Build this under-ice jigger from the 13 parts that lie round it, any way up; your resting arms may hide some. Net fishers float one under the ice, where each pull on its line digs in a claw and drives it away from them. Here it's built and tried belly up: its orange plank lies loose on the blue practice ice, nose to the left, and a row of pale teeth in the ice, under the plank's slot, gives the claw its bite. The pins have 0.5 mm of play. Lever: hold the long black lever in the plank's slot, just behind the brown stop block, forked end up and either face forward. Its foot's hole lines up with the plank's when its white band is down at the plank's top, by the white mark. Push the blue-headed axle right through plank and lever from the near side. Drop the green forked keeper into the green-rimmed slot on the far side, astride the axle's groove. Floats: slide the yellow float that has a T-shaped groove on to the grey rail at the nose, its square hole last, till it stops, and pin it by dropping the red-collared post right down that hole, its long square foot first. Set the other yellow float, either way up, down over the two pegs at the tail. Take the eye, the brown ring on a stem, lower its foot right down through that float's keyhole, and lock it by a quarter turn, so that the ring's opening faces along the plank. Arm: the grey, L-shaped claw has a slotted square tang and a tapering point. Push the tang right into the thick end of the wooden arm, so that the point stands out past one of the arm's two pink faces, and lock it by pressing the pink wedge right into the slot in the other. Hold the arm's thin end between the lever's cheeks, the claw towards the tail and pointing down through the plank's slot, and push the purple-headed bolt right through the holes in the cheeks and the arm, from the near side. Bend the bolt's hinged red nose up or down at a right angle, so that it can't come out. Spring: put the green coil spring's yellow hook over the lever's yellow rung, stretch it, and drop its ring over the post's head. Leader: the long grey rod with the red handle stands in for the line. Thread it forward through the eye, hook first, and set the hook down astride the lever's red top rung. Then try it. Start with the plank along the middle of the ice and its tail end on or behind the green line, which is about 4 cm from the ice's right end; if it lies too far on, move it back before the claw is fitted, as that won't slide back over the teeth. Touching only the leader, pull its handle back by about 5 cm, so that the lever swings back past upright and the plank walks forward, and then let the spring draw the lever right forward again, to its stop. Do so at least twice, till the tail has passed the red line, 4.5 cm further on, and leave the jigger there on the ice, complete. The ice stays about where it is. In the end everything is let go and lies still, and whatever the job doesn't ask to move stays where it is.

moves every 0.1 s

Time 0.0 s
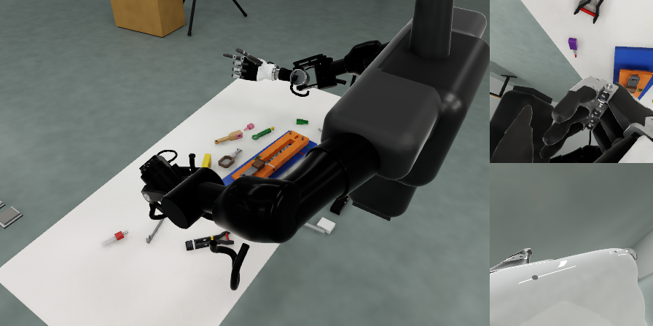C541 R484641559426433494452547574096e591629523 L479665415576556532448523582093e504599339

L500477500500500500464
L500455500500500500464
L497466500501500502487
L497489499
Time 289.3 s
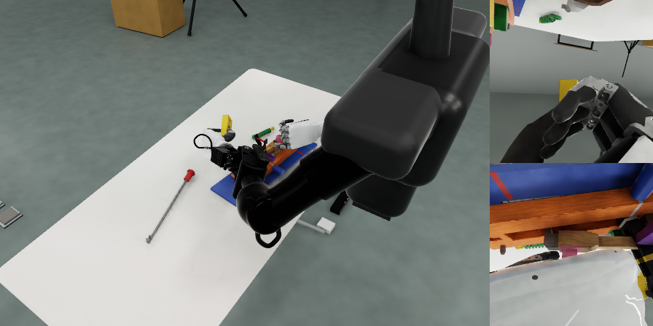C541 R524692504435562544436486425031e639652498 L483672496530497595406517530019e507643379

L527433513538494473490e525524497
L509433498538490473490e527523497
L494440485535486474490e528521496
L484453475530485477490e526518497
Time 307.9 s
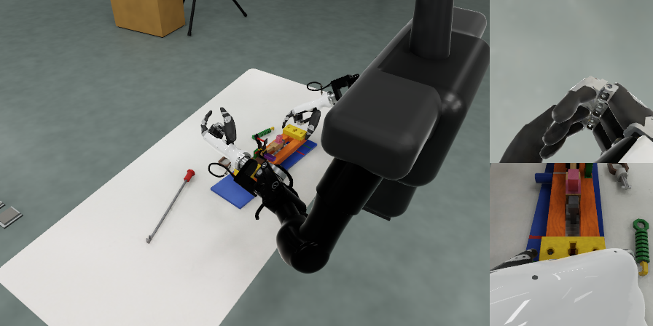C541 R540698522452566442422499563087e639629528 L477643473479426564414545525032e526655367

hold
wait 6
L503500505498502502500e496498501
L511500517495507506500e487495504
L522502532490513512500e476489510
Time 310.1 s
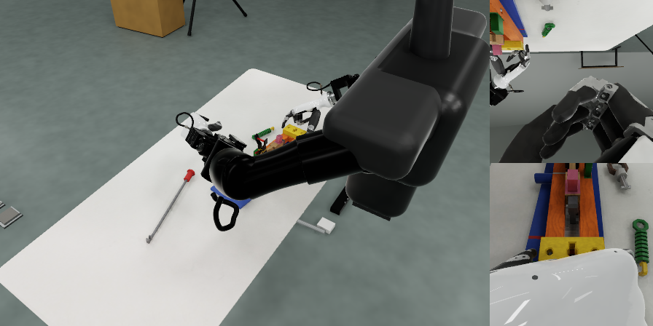C541 R540698522452566442422499563087e639629528 L472666492546523586413494549032e493621381

hold
hold
hold
L504506503497501501500e500500504
L515523508490504504500e501502514
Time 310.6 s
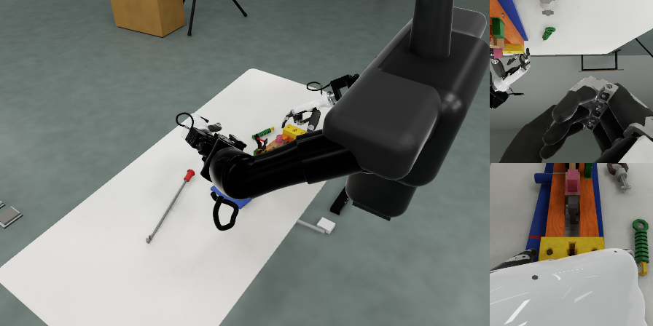C541 R540698522452566442422499563087e639629528 L473669492546528584413495550032e493621383

L528542514481509508500e504505527
L534554517475512512500e507506538
L532554516473511517500e511505545
L525546513473510521500e514504545
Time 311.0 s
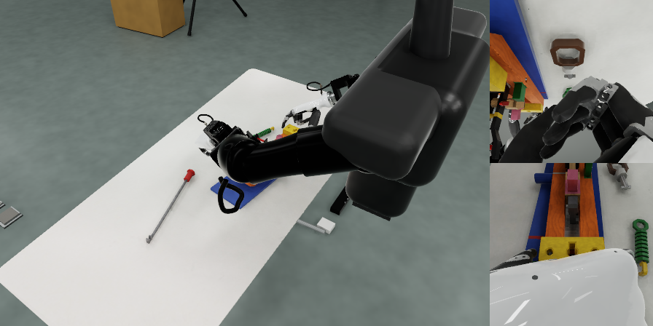C541 R540698522452566442422499563087e639629528 L482691496546566560421499562032e496622395

L516531511477509522500e515502541
L508518509483507519500e514501533
L505507508491505513500e510500521
L505502506497502505500e505500510
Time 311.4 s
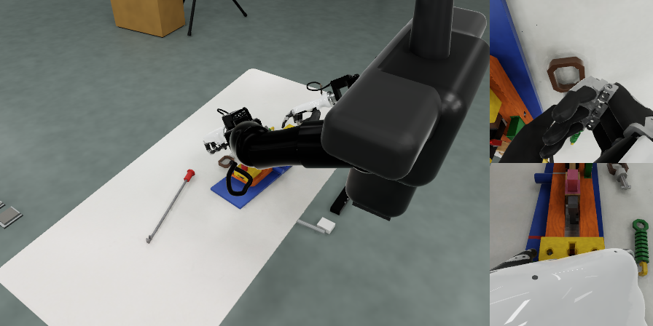C541 R540698522452566442422499563087e639629528 L485699498532586540427495569032e500623407

L503500503
L502499502
L501499501
hold
L502500501
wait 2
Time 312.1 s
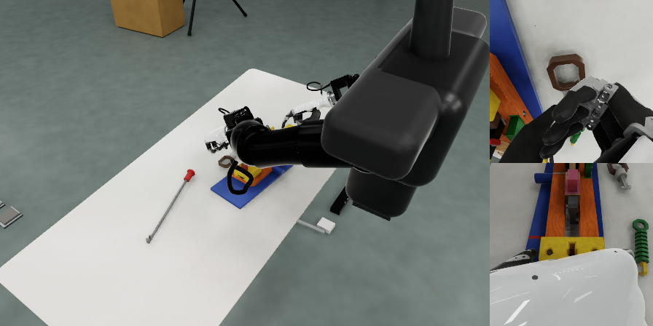C541 R540698522452566442422499563087e639629528 L485699498532586540428495569032e500623408

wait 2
L501503501500500500505
L501506502500500500505
L501508501
L501508501
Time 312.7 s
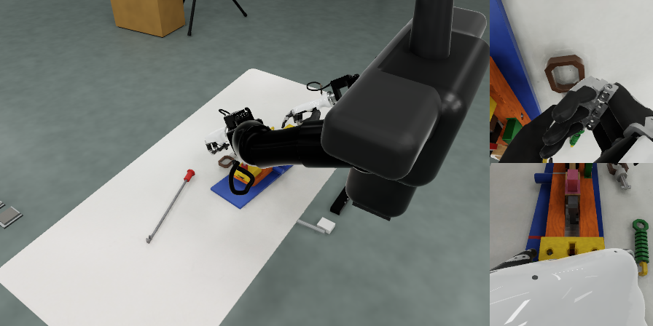C541 R540698522452566442422499563087e639629528 L485700499532586540427495569033e501624408

L501507501
L502506501500501499500
L501504500
L500505499
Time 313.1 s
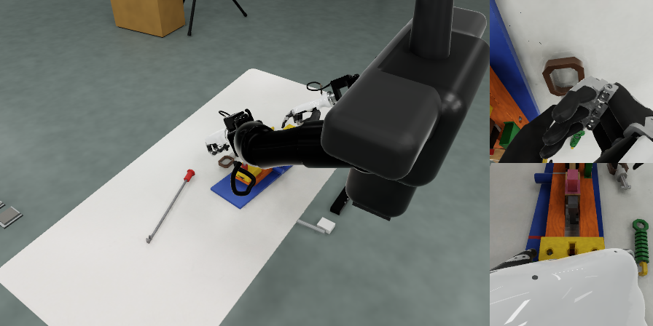C541 R540698522452566442422499563087e639629528 L485702500533586540428495569033e502625409

L501505499
L501506499
L501505500
L501506500
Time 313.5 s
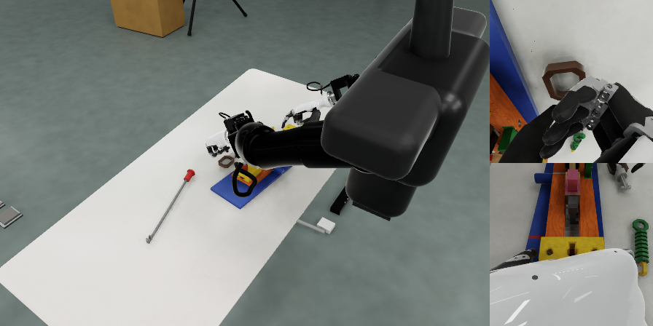C541 R540698522452566442422499563087e639629528 L486704500533586540428496569033e503626410

L501504500
L501504500
L500505500
L501506500
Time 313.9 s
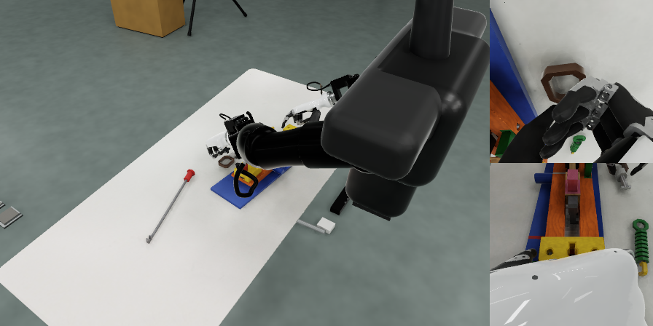C541 R540698522452566442422499563088e639629528 L486705500533586540428496569033e504627410

L501505500
L501505500
L500504500
L500503499
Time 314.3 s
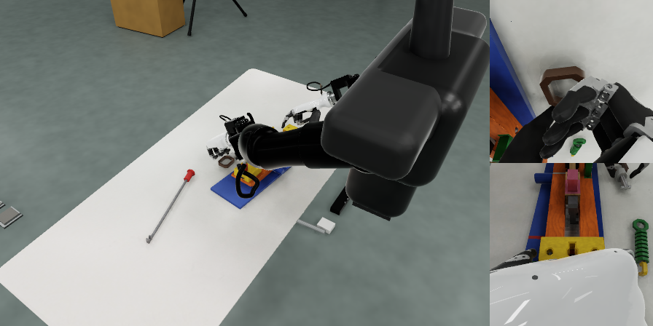C541 R540698522452566442422499563088e639629528 L486706500533586540428496569033e505627411

hold
hold
hold
L500501499500500500463
L500501500500500500463
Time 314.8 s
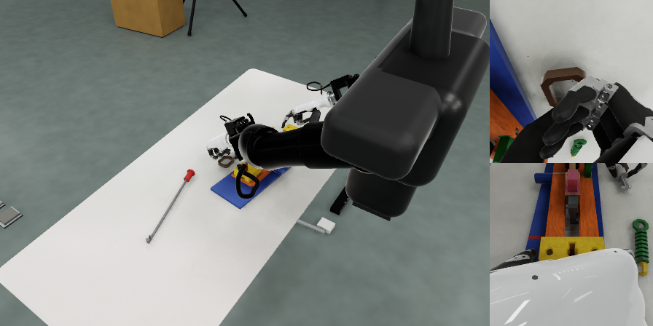C541 R540698522452566442422499563088e639629528 L486706500533586540428496569021e505627411

L500500500500500500485
L500500500500500500485
L500500500500500500484
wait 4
L500492500
L500483500
L498474501
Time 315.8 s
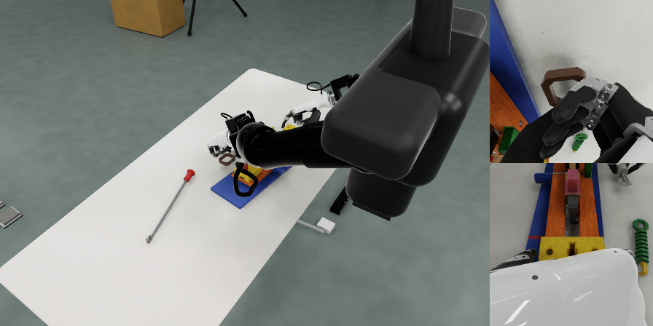C541 R540698522452566442422499563088e639629528 L487703500533586539428496569021e503626410

L497470500
L497481500
L497492500
hold
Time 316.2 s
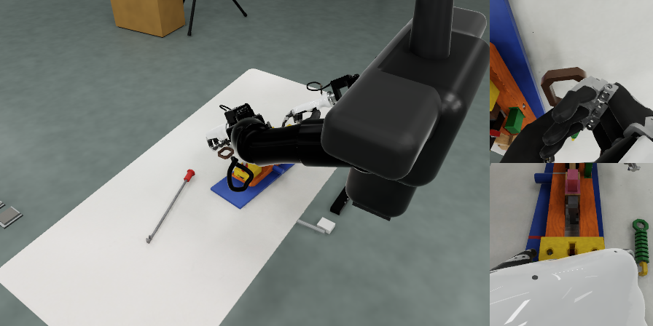C541 R540698522452566442422499563088e639629528 L486697500533586540428496569021e500622408

hold
hold
L501496501500502502490e499498500
L504489501498509507490e496491500
L508480500494518514490e493482500
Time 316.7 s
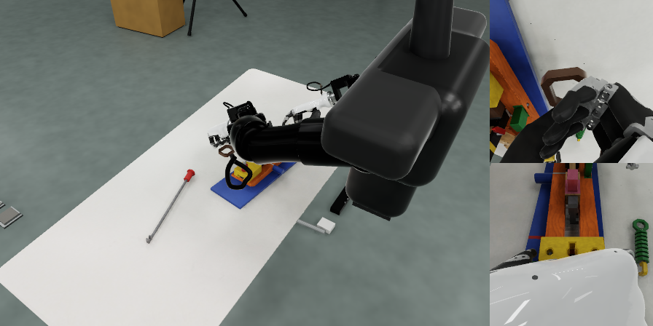C541 R540698522452566442422499563088e639629528 L488694500530589534435493576021e499619408

L508471497492525521490e491473500
L507464494491529527490e489466498
L503459489489530532490e490462497
L499456486489529534490e492459495
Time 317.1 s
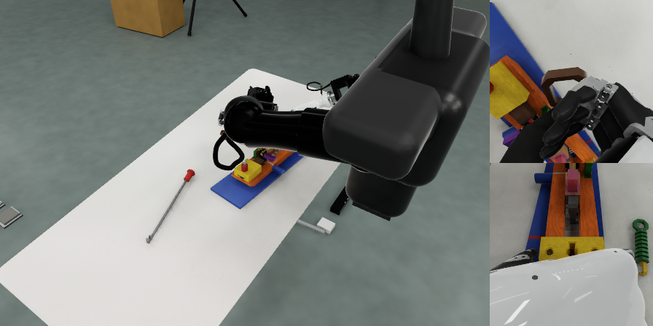C541 R540698522452566442422499563088e639629528 L491681495500599511477489597021e496607407

L495454483490528536490e494457493
L493453483491525535490e496459492
L494453485493521532490e499463492
L495458487495516528490e500468492
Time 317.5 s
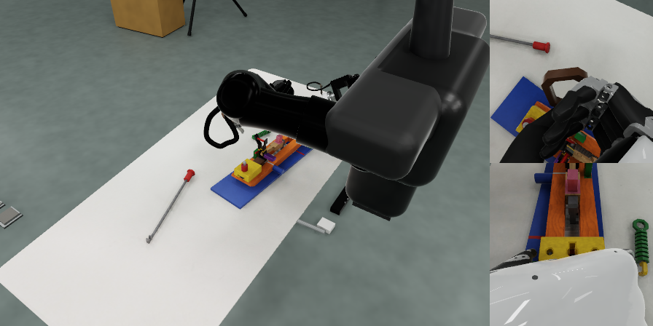C541 R540698522452566442422499563088e639629528 L488664488455589506514500599021e494592404

L497467490497512521490e501476494
L498479495499507512490e501486496
L498491498500502505490e500494498
L499498499
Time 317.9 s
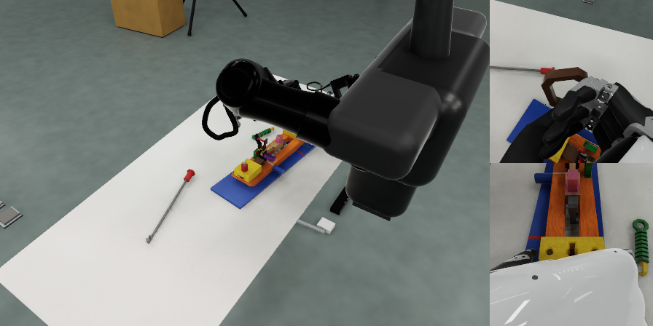C541 R540698522452566442422499563088e639629528 L488657486443582509522504597021e495586403

hold
hold
hold
L510501498495506507490e505493507
L528500491485519523490e515481521
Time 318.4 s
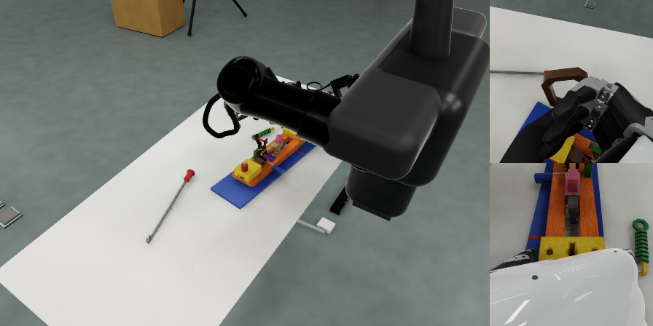C541 R540698522452566442422499563088e639629528 L490657484436576508528513595021e496584405

L539496487479529534490e524472530
L532493489484525528490e523476525
L516494496494512514490e513487513
L505497501499503504490
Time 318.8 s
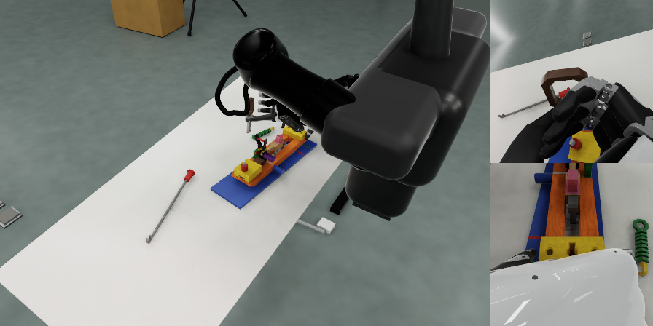C541 R540698522452566442422499563088e639629528 L499656481418555515542540581021e502577412

hold
hold
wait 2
R503486503
R506472507
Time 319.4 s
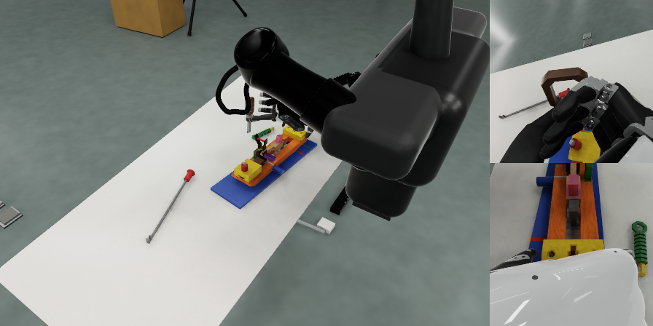C541 R541695522453566441422500563088e640626529 L499656481418555515542540581021e503577413

R505459508500500500473
R504454505500500500473
R501447503501500501460
R501444502501500500463
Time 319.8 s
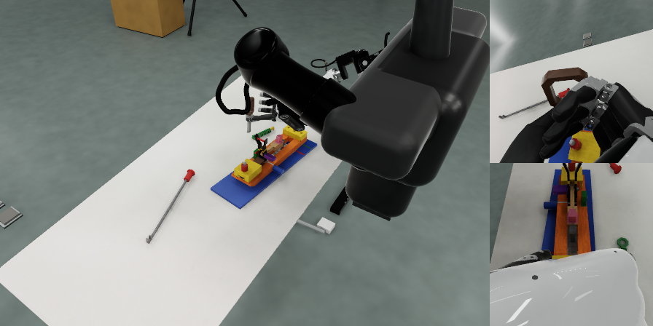C541 R542675523452565441423501563039e645616532 L499656481418555515542540581021e503577413

R500466501501499500482
R500489502
hold
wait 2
R499500500e499500500
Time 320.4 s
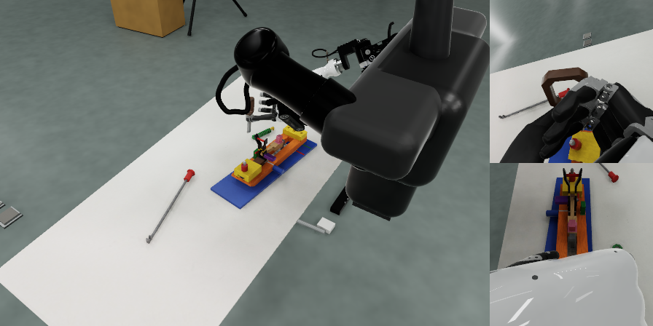C541 R542669524453566441422500563027e645611533 L499656481418555515542541581021e503577413

R495499499499500500500e495501502
R489499496497499500500e490502504
R483497493496498499500e483504506
R477495491495498499500e477503508
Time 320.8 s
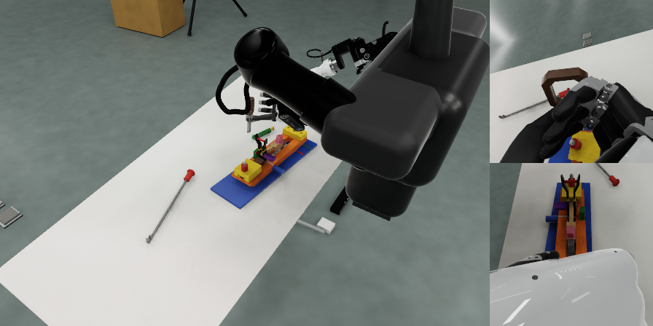C541 R537669522454563437421504561027e640612535 L499656481418555515542541581021e503577413

R472492489495497499500e472501509
R470490486495495498500e467499509
R467486483495493498500e463496509
R465483481496493497500e459491508
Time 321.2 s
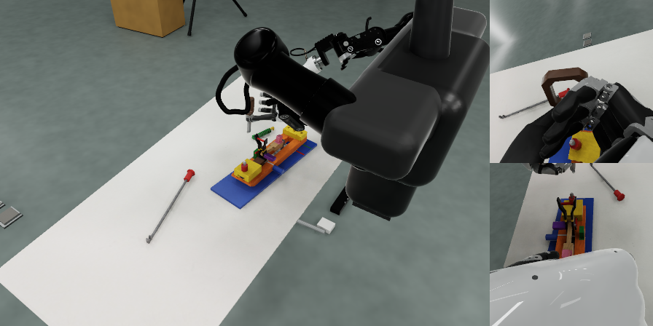C541 R526665516462559429417512555027e627610538 L499656481418555515542541581021e503577413

R465479479498492497500e456485507
R466476478500491497500e455480504
R468474480501491496500e456475501
R470471480503491496500e457471497
